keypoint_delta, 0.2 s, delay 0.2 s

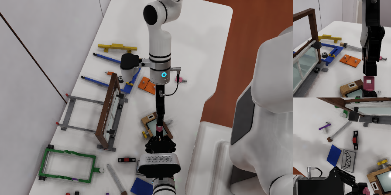R 40 826 255, 2 80 -60, -2 60 80, 14. L 40 862 222, -2 51 86, 100 -1 3, 5. Camera 949, 0 93 37, 100 0 0

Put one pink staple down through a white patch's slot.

R500511491500503504500498496 L500500500495500500506500500
